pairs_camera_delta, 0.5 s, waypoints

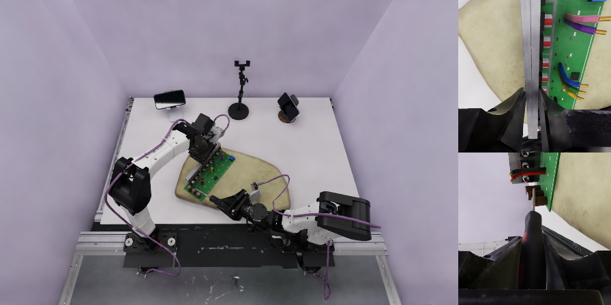R -35 197 884, -76 -38 53, 22 61 76, 28. L -111 36 973, 18 27 95, 82 49 -30, 16. Camera 970, 0 -51 -86

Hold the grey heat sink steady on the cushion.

R: position x=-2 y=-2 z=+0 rotation rx=+0.0 ry=-0.2 rz=+0.4 grip=-28 | L: position x=-7 y=+28 z=+8 rotation rx=-5.5 ry=-2.4 rz=+1.1 grip=-16
